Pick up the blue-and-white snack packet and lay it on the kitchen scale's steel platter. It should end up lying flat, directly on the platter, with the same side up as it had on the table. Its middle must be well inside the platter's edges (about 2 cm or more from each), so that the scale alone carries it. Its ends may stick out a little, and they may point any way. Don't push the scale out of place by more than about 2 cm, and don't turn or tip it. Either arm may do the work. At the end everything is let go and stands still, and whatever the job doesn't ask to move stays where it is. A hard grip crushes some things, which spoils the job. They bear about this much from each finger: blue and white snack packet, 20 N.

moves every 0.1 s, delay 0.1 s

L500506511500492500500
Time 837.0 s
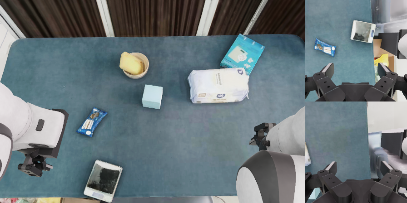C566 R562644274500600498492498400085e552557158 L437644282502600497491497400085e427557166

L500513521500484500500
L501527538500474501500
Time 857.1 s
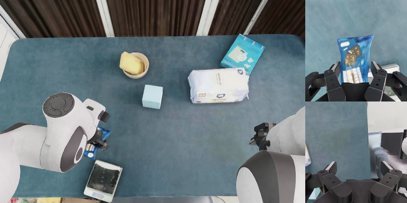C566 R562644274500600498492498400085e552557158 L448701297500600498589499454059e434552224

L518504428503497500500
L514513438503497501500
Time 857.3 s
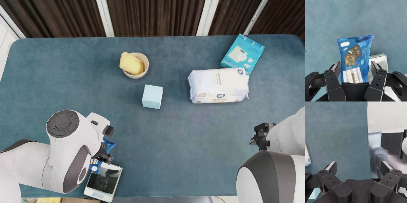C566 R562644274500600498492498400085e552557158 L452701286501600498589499454059e435550217

L508520456502497501500
L505525470502497501500
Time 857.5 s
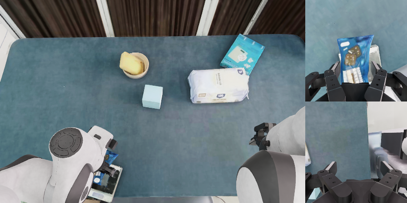C566 R562644274500600498492498400085e552557158 L454703278500600499589499454059e435549214

L503524483501497500500
L503523490
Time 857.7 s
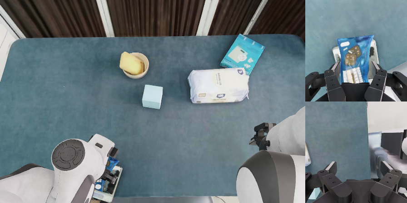C566 R562644274500600498492498400085e552557158 L455706274500600500589500454059e436550215

L502518493
L501513495
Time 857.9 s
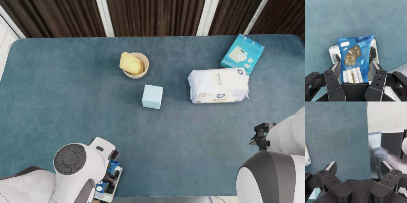C566 R562644274500600498492498400085e552557158 L455709273500600500589500454059e437551220

L502508497
L502504498
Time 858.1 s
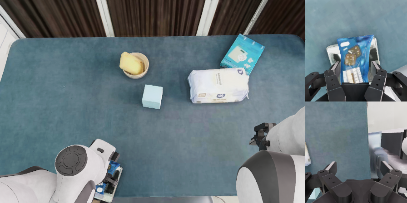C566 R562644274500600498492498400085e552557158 L455711272500600500589500454059e437551223

L502502499
hold
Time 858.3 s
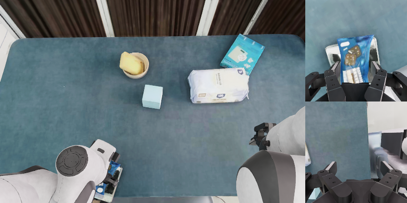C566 R562644274500600498492498400085e552557158 L455712272500600500589500454059e437552224

hold
hold
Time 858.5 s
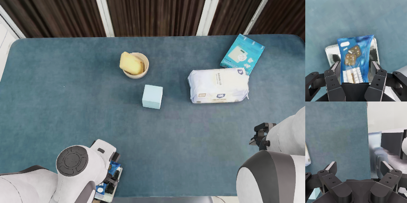C566 R562644274500600498492498400085e552557158 L455712272500600500589500454059e437552224

hold
hold
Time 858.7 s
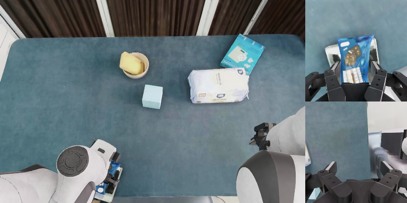C566 R562644274500600498492498400085e552557158 L455712272500600500589500455059e437552224

hold
hold
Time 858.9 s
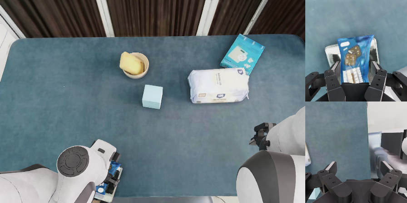C566 R562644274500600498492498400085e552557158 L455712272500600500590500456059e437552224

hold
L500499499500500500526
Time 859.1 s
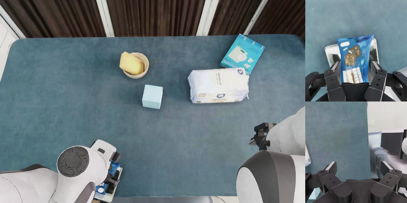C566 R562644274500600498492498400085e552557158 L455712272500600500590500456059e437552224

L500498499500500500526
L500498499500500500523
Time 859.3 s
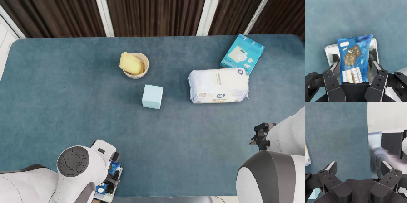C566 R562644274500600498492498400085e552557158 L455712272500600500590500456067e437552224

L500497499500500500514
L500488499500500500505
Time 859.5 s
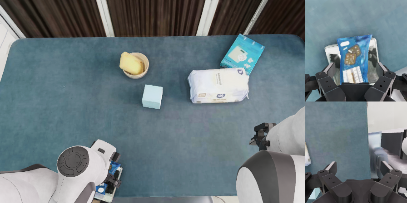C566 R562644274500600498492498400085e552557158 L455712272500600500590500456082e437552224

L500479499
L499464499
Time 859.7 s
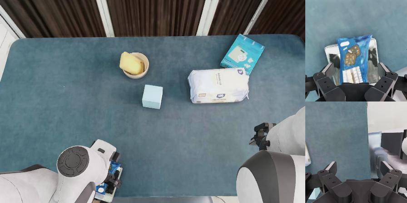C566 R562644274500600498492498400085e552557158 L456712272500600500590500457085e437551223

L498450498
L500446498
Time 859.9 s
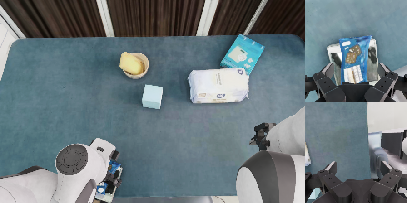C566 R562644274500600498492498400085e552557158 L455709272500600499591500458085e437550218

L501446496
L502456494
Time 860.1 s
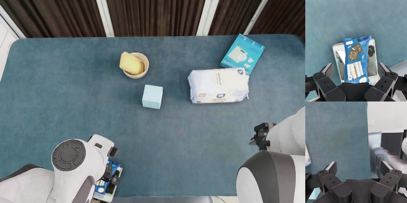C566 R562644274500600498492498400085e552557158 L455702273499600500591501458085e436549208

L501466492
L501477490
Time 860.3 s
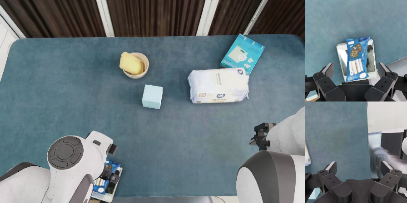C566 R562644274500600498492498400085e552557158 L455696274498600501591502458085e434549199

L501485489499502498500
L502491489499502498500
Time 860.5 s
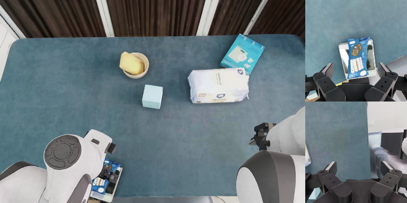C566 R562644274500600498492498400085e552557158 L455693274498600502591502458085e434549194

L503494489498502498500
L503495489498502498500
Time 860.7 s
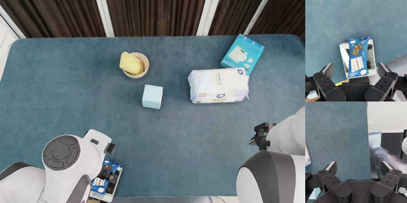C566 R562644274500600498492498400085e552557158 L454692274498600502591503458085e433549193

L504496490498502498500
L504496490498502498500
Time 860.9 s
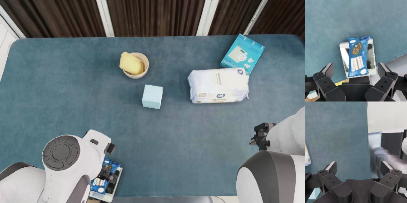C566 R562644274500600498492498400085e552557158 L454692274498600501591502458085e433549192

L503496492499502498500
L501496495
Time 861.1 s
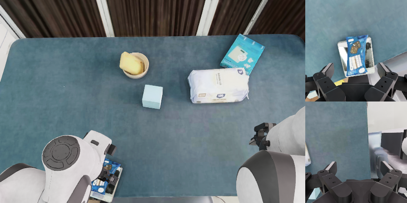C566 R562644274500600498492498400085e552557158 L455691273499600500590501457085e433549191

L500497498
L499499499
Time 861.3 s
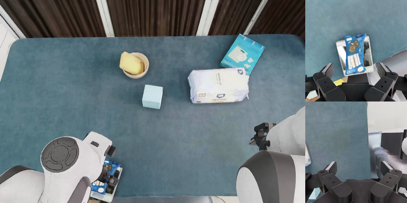C566 R562644274500600498492498400085e552557158 L456691272499600500590501456085e432550190

hold
hold
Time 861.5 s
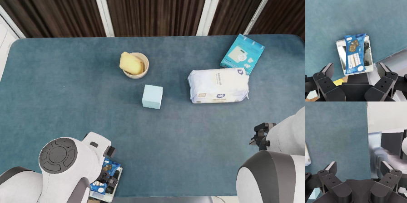C566 R562644274500600498492498400085e552557158 L455690272500600501590500456085e432550188

hold
hold
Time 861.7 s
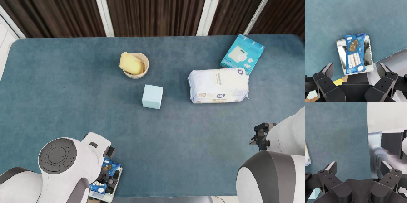C566 R562644274500600498492498400085e552557158 L455691271500600500590500456085e432550188

hold
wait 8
L501500502
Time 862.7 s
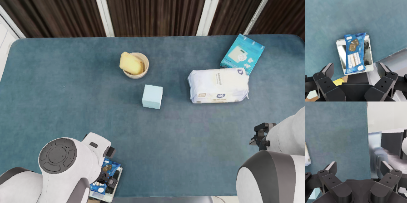C566 R562644274500600498492498400085e552557158 L455691271500600500590500456085e432550189

L501499502
L501499503
L501499503
L501500502
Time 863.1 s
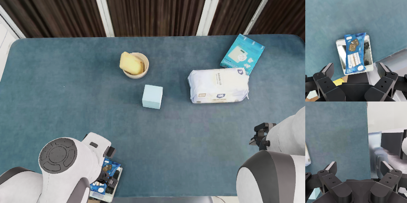C566 R562644274500600498492498400085e552557158 L455691271500600500590500456085e432550189

hold
hold
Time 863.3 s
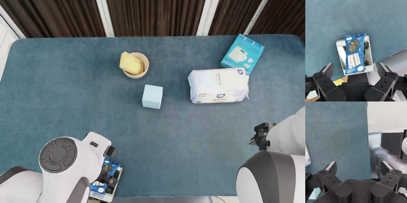C566 R562644274500600498492498400085e552557158 L455691272500600500590500456085e432550189

hold
hold
